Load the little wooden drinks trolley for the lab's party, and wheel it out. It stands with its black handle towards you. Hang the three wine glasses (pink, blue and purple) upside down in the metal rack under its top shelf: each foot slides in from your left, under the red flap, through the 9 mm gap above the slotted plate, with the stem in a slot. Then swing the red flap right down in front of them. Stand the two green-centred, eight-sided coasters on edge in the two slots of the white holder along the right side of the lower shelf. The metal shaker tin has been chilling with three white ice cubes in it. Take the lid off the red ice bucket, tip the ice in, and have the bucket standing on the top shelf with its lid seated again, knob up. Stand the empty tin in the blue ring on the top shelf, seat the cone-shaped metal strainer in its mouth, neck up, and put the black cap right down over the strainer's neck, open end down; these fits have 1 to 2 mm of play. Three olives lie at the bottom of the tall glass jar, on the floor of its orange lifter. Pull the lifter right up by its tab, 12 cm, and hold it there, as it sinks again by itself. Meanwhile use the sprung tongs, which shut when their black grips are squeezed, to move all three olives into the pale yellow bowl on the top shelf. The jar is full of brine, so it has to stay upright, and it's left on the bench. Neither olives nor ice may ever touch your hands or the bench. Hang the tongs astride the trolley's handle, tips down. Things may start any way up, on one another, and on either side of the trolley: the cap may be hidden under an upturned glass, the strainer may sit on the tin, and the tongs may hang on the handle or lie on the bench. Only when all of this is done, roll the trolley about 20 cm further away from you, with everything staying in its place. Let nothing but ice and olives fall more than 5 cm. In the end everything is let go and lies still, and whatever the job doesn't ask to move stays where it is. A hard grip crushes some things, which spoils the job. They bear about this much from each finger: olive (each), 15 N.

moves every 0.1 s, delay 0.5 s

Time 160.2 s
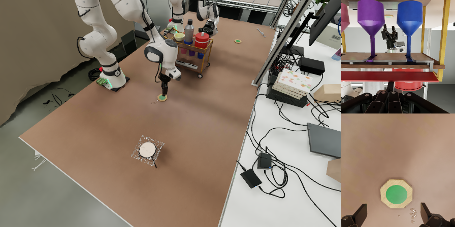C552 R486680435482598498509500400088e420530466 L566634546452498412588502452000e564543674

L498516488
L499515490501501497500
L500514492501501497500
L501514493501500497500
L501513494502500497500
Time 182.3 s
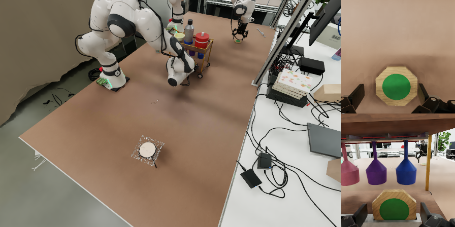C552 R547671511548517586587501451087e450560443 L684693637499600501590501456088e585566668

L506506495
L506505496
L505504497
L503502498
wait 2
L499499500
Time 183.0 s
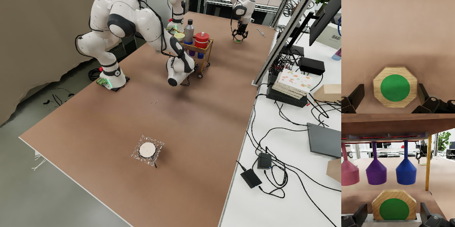C552 R547671510548518586587501451087e450560443 L684694636499600500590501456088e586567668

L498499501
L498499501
L497499501
L497499501
L497499501
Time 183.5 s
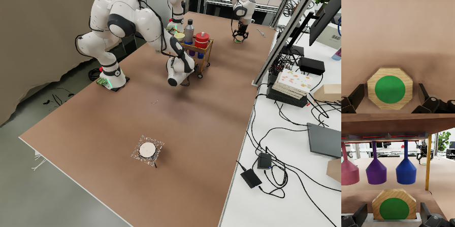C552 R547671510548518586587501451087e450560443 L686695635500600500589500455088e587568667

L497499501
L497499501
L497499501501500500460
L497499501501500500460
L497499501501500500460
L497499501501500500460
L497499501501500500460
L497499501501500500460
L497499501501500500460
L497499501
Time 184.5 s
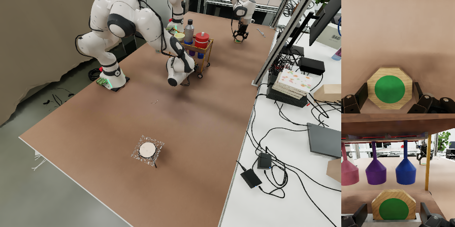C552 R548671510549518586587500451087e450560443 L686695635500600500589500455070e587568667

L498499501
L498499502
L499499502
L500499502
L500499502
L501499502
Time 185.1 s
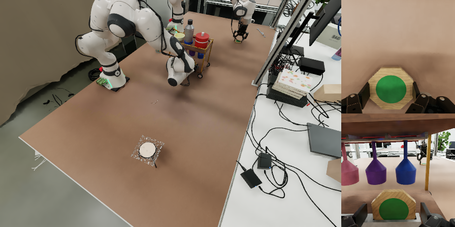C552 R548671510549518586587500451087e450560443 L685695635500600500589500455070e587568667

hold
hold
hold
hold
hold
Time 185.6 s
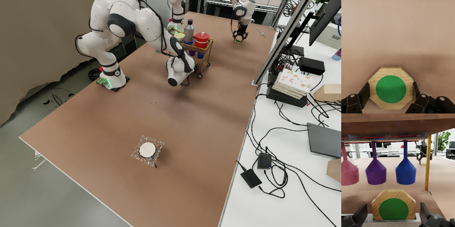C552 R548671510549518586587500451087e450560443 L685695635500600500589501455070e586568667

hold
R495498491 L501491499
R490497482 L501482499
R484493472 L496468497497502501490
R479489466 L491458496495504503490
R481474464503498501500 L475446489489511506490
R484461464505497502500 L461439483483517508490
R489442467507495505500 L447435475477521509490
R492428470507494508500 L439434471474522508490
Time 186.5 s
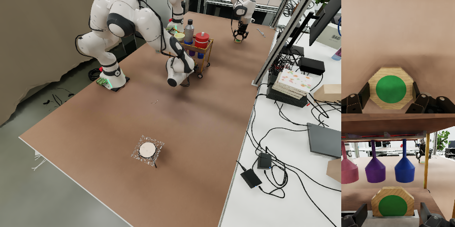C552 R547672507550519585586500449087e448559443 L685691635500600500589500455070e585565668

R495418480508494510500 L434436468473522507490
R497414489508493511500 L432438467473522506490
R500413504508493512500 L431440466473521504490
R503415515509492513500 L432442466473520502490
R507418528509492513500 L432443466473518501490
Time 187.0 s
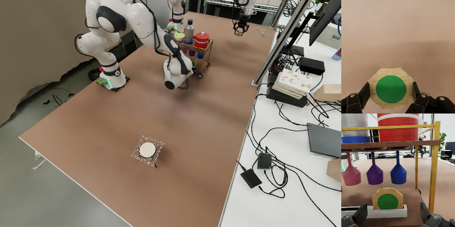C552 R544660493549517586586503450087e441551442 L674670629490598485580499441070e578553676

R510421535509492513500 L433443466473517500490
R513427543509493513500 L434443467473516499490
R515430549509494512500 L435442467473515498490
R518434556510495512500 L436442467473514497490
R519438560510495511500 L437442467473513497490
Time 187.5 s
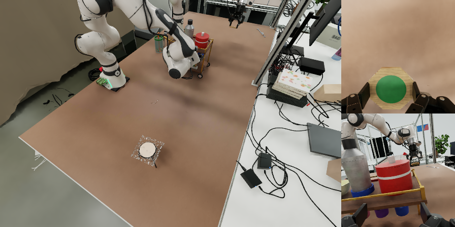C552 R548628493543513589588518455087e431540451 L648648616475589461564485425070e564539686

R521445563509496511500 L438442467473512496490
R523451565507497510500 L439443466474511495490
R525458568506498510500 L440443465474510495490
R526462571506498509500 L439442464474509494490
R526467573506499508500 L440441463474508494490
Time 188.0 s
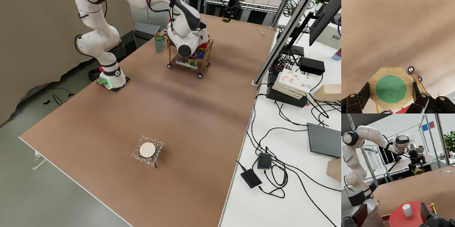C552 R553604511536510593587531463087e427534460 L625630605465575444551465421070e550531693

R528472574506499507500 L441441463475507494490
R528480566506499505500 L442441464476505494490
R528486558505500504500 L444440464476504494490
R527492539505500503500 L451445468480503494490
R525495525505501503500 L458450471483502495490
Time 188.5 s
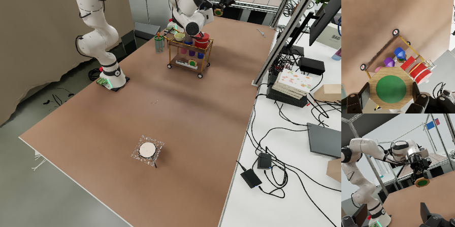C552 R559586539531507595586541469087e429534468 L600610592456557430539442428070e535528700

R522497510505501503500 L473462477488500496490
R520498500505501503500 L485471481491498496490
R517498496504501503500 L498482486494497497490
R516498495504501503500 L506489489495497498490
R514498496503501502500 L510492490496496498490
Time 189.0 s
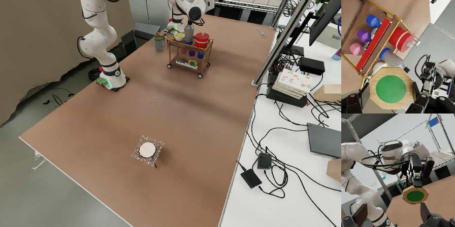C552 R563580566529506595585544471087e434536473 L574589579451539422530424443070e521527707

R513498496503501502500 L511494490496496498490
R511499497503500502500 L511493490496496498490
R508500497 L510493490496497498490
R504501498 L508494492497498498490
L506496494
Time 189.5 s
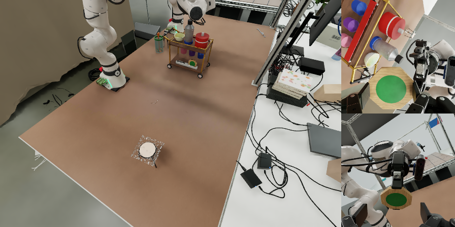C552 R565579567530505595584545471087e437538473 L567583577450536421528421446070e516528710

R498501500 L505497495
R496500501 L503498497
R496500501 L503499498
R497500500 L502500498
R498500499 L502501499
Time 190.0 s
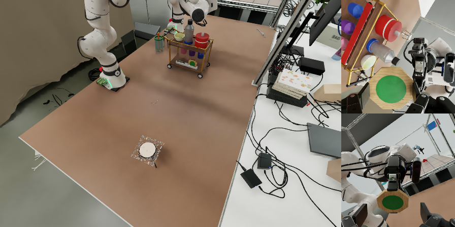C552 R569579566531502595583548472087e440540472 L569582576453535419529419449070e516528710

R498500499 L502502499
R498500499 L502502500
R498500499 L501501500
R498500499
R498500499
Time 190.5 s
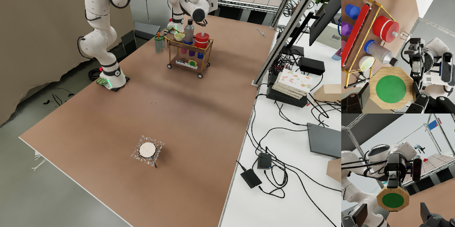C552 R569579566530503595584548472087e440540471 L569581575453534418528418449070e516528709

R498500499
R498500499
R498500499
R498501499
R498502499
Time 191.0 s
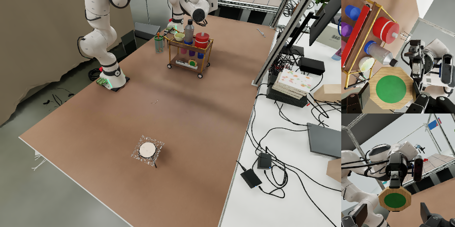C552 R569579566530503595584547472087e440540471 L570581574453535419528419449070e516527709

R498502499
R498502500
hold
hold
hold
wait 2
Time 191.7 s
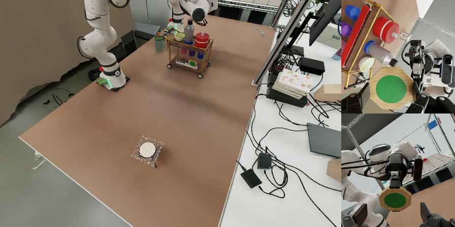C552 R568579566530503595583547472087e440540471 L570581574453535419528419449070e516527709

R501501508
R503502516
R505503525
R509504532
R514504531
R519503529
R521502522
R522502516502502499500
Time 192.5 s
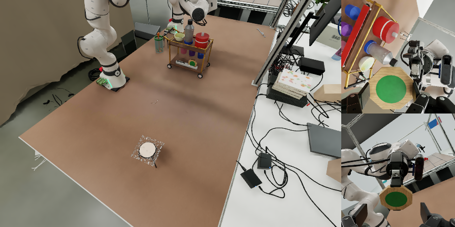C552 R567579568529504596584547473087e440540472 L570581575453534419528419449070e516527709

R520502510502502499500
R519503506
R517503504
R516503504
R515503504501502499460
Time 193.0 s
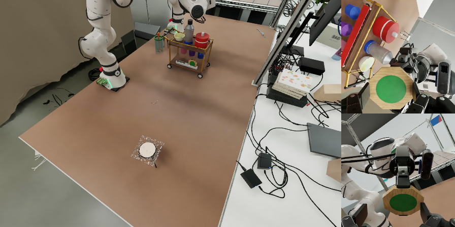C552 R567580578528505596584547473087e442541475 L570581575453534419528419449070e516527709

R515503505501502499460
R513503504501502499460
R508501506501501499460
R503500507500500499460 L496500498
R503500504500500499460 L490499495
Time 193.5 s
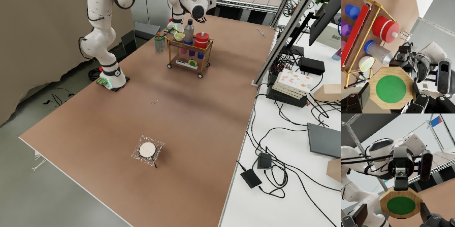C552 R568580578529504596584548473084e443542475 L570581575453534419528419449070e516527709

R503501502500500499460 L486497492
R504502500500501499468 L482496490499503501490
R505503498500501500478 L478495488498504501490
R506504497500502500488 L475495487498505502490
R508505495 L473494486498505502490
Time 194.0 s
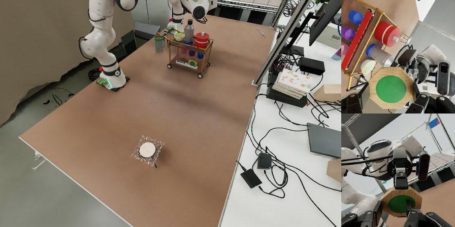C552 R571580579529503596584547473033e445544475 L574582577456536418529419449070e516527709

R506502497 L480495488498503501490
R503498499 L485496489
R501495501 L488497490
R501494502 L489498491
R501494502 L490498491
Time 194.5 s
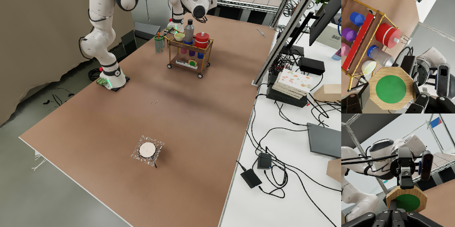C552 R570581580529503596584547473000e445544475 L574582578456536418529419449070e516528709

R501494502 L490498491
R501494502 L490498491
R501494502 L490498491
R501494502 L490498491
R501494502 L490498491
R501494502 L490498491
R501494502 L490498491
R501494502 L490498491
R501494502 L490498491
R501494502 L490498491
R501494502 L490498491
R501494502 L490498491
R501494502 L490498491
R501494502 L490498491
R500494497 L490498491
R498494493 L490498491
R497494488500501499540 L490498491
R495494483500501499540 L490498491
R492493482500500499540 L492499491
R489493482501500499540 L495500493
R487492487501499499540 L499501496
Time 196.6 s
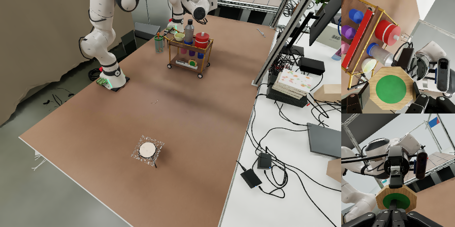C552 R571582578530504595583548472000e446545475 L572582577454536418528419449070e516528709

R485492491501499499540 L503502498
R484492495500498499540 L507502500
R483492496500498499536 L510502501
R484492496500498499526 L510502501
R484493495500498499516 L510502501
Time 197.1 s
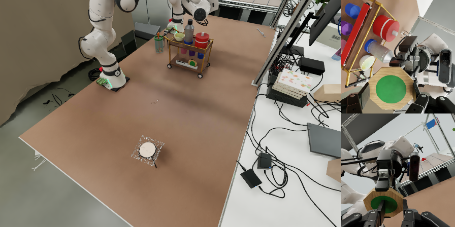C552 R573583574531504595583548471043e446545474 L568581575452534419528418449070e516528709

R486496495500499499507 L509501501
R488499495 L506500502
R491501497 L503500501
R495502499
R498502501
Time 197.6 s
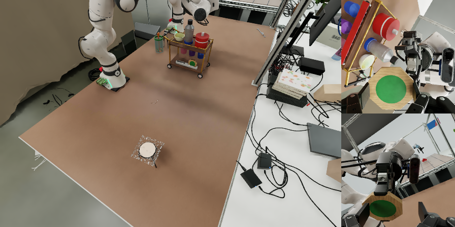C552 R573581574531503595583547472085e445544473 L568581574452534419528419449070e516528709

hold
R502500501
R503499501
R503499500
R503499500
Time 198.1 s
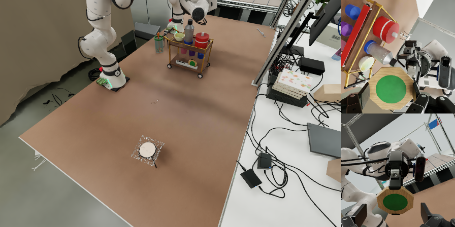C552 R569581572530503595584547472088e442541473 L570581575453534418529419450070e516528709

R503499500
R503499501
R503499501
R503499501
R504499504
R505499508499500501500
R505499511
R506501514
R507503515
R509505515498501502500
R510506514498501502500
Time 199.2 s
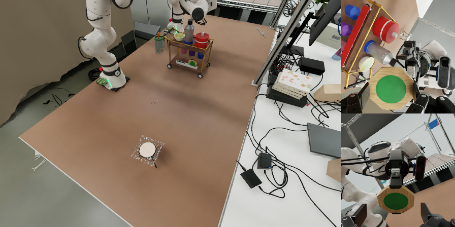C552 R569580572530503595584546472088e442541473 L570581575453534418529418450070e516528709

R510506513498501502500
R510506512498501502500
R510506511498501502500
R509506508498501502500
R508506506498501502500
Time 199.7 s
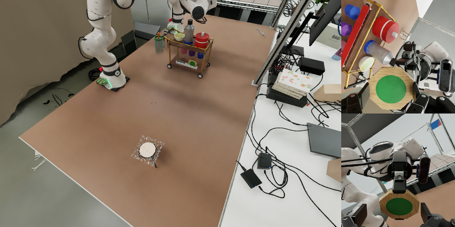C552 R569579576529503596585546473088e443542474 L570581575453534418529418450070e516528709

R508506504497501502500
R507506503497501502500
R507506503497501502500
R506507503497501502500
R505506503498501502500
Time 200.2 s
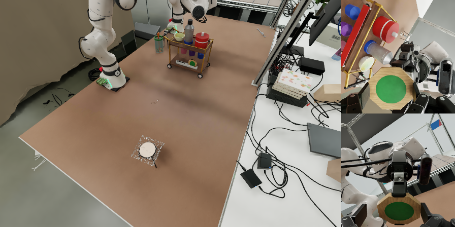C552 R570579579529502596585546473088e444543475 L570581575453534418529418450070e516528709

R503504502
R502502501
hold
hold
hold
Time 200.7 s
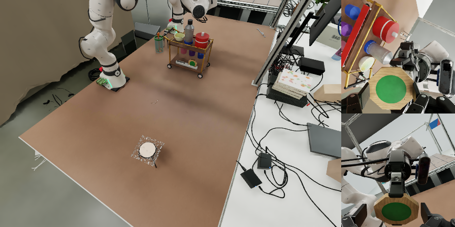C552 R571580580530504595584546472088e445544476 L570581575453534418529418450070e516528709

hold
hold
hold
R499500500500500500460
R499500500500500500460
